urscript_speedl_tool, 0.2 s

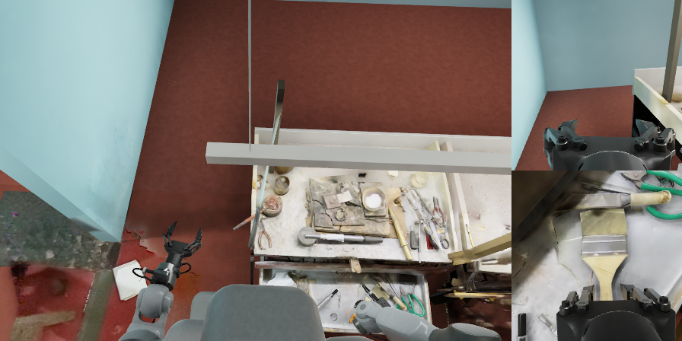R 459 1488 136, 22 96 17, 62 0 -78, 41. L -221 1152 384, 20 28 94, 98 1 -21, 89. Camera 1294, 1 89 46, 100 -1 0

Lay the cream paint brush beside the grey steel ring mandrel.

speedl(in_tool([0.001, 0.002, 0.000, 0.00, 0.00, 0.00]), a=5) # right
rq_move(134) # right
speedl(in_tool([0.000, 0.000, 0.000, 0.00, 0.00, 0.00]), a=5) # left
rq_move(0) # left
